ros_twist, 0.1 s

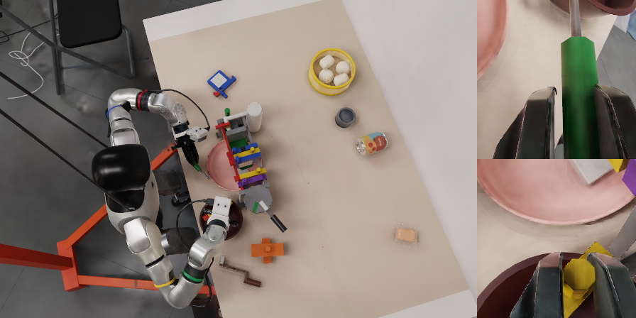R 245 -74 127, 32 69 -65, 90 -43 -1, 12. L 180 92 97, 14 -88 -46, -68 -42 59, 15. Camera 224 -340 1413, 7 29 -95, 97 -24 0

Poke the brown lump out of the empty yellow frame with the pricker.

right_twist: {linear: {x: 0.000, y: 0.000, z: 0.000}, angular: {x: 0.00, y: 0.00, z: 0.00}}
right_gripper: {position: 0.000}
left_twist: {linear: {x: -0.004, y: -0.219, z: 0.040}, angular: {x: -0.19, y: -0.09, z: -0.62}}
left_gripper: {position: 0.000}
